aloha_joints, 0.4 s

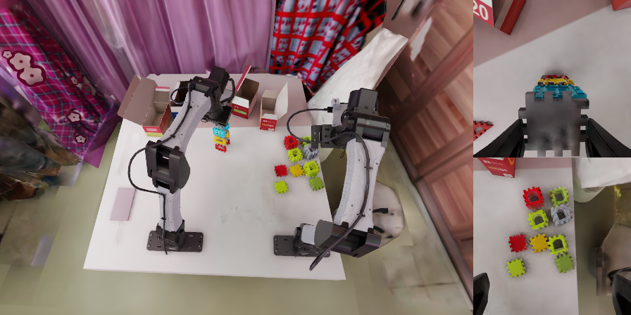R joints -12 78 98 -84 -5 -11, 278 -272 294, 44 1 -90, 2 -100 0, 98. L joints -19 115 116 -76 1 0, 414 85 189, 26 -10 -96, -33 -94 1, 50. Camera -140 3 944, 47 1 -88, 4 -100 0
[-0.336, 2.000, 2.028, -1.324, 0.009, 0.003, 0.51, -0.206, 1.362, 1.703, -1.462, -0.093, -0.200, 1.00]

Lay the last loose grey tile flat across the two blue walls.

[-0.337, 2.005, 2.013, -1.334, 0.010, 0.010, 0.47, -0.206, 1.362, 1.703, -1.462, -0.093, -0.200, 1.00]
